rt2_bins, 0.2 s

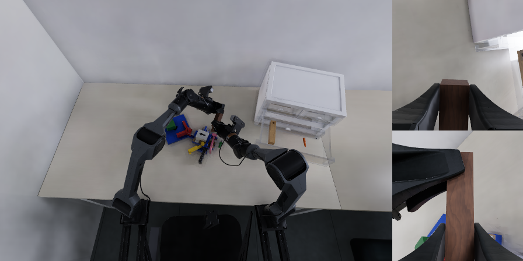R 393 -62 127, 78 42 -45, -10 -63 -77, 24. L 458 -74 143, 16 -70 -69, -35 -70 63, 26. Camera -93 13 992, 46 2 -89, 3 -100 -1

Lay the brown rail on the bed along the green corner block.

0 128 128 128 128 128 128 158 128 129 127 129 128 128 220
